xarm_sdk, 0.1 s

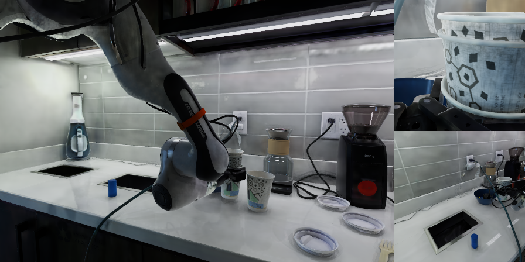R 747 153 112, 94 34 -1, 34 -94 0, 84. Camera 250 -406 317, 52 85 -9, 85 -52 0
arm.set_servo_cartesian([746.7, 152.6, 111.9, 153.0, -89.4, 46.6])
arm.set_gripper_position(850)

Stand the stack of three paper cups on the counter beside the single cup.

arm.set_servo_cartesian([747.6, 148.8, 92.2, 177.2, -86.9, 22.0])
